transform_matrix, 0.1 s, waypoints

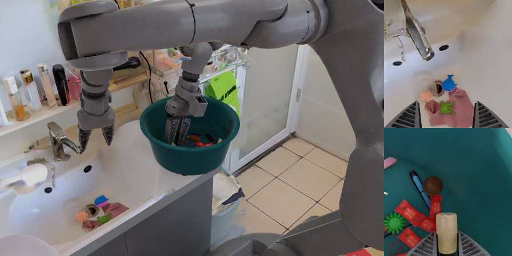R 434 148 93, 1 30 -95, 5 95 30, 24. L 495 397 172, 34 -2 -94, -23 -97 -6, 67. Base. Camera -430 743 876, 65 -51 -57, -62 -79 0
right matrix: -0.999 0.050 0.011 0.434 0.051 0.951 0.304 0.148 0.005 0.304 -0.953 0.093; gripper: 0.024
left matrix: 0.914 -0.228 0.335 0.495 -0.234 -0.972 -0.024 0.397 0.331 -0.056 -0.942 0.172; gripper: 0.067
base: 0.000 0.000 0.000

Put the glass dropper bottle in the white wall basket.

right matrix: -0.999 0.051 0.016 0.435 0.054 0.951 0.304 0.149 0.000 0.305 -0.953 0.095; gripper: 0.019
left matrix: 0.911 -0.230 0.343 0.495 -0.235 -0.972 -0.026 0.398 0.339 -0.057 -0.939 0.173; gripper: 0.069
